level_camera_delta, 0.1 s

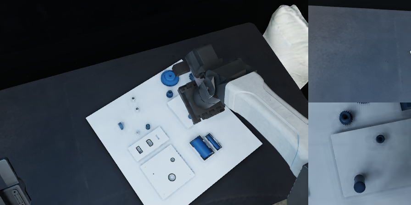R 136 669 295, -11 96 25, 91 -1 42, 37. L -293 547 79, -27 69 67, 92 -2 38, 74. Camera 755, 1 89 46, 100 -1 0

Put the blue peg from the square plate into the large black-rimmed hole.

R500500500500500500499
